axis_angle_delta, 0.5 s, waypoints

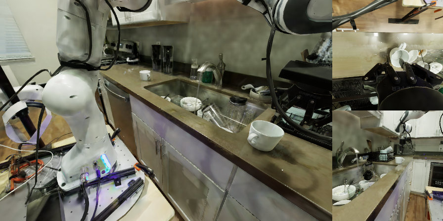R 426 -475 114, 5 10 -99, 2 99 10, 42. Camera -36 -495 337, 55 67 -49, 77 -64 0

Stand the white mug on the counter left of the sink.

position: 1.2 -0.2 -6.0; rotation: 0.62 -0.06 0.78 1.6; gripper: 4.2
